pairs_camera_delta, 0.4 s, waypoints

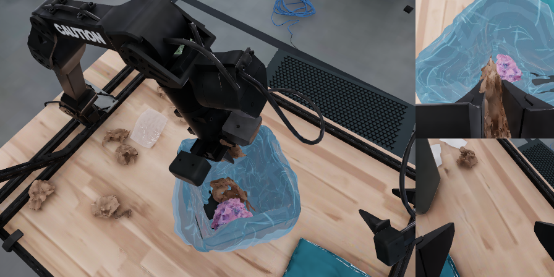R 331 125 505, -31 -24 92, 88 -43 18, 79. L 40 29 459, 41 59 69, -51 78 -36, 12. Camera 710, -1 -41 -91

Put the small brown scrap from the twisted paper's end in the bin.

R: rotation rx=-0.1 ry=+0.0 rz=+0.0 grip=+1 | L: position x=+19 y=+44 z=+21 rotation rx=+0.3 ry=+0.8 rz=+0.7 grip=-3
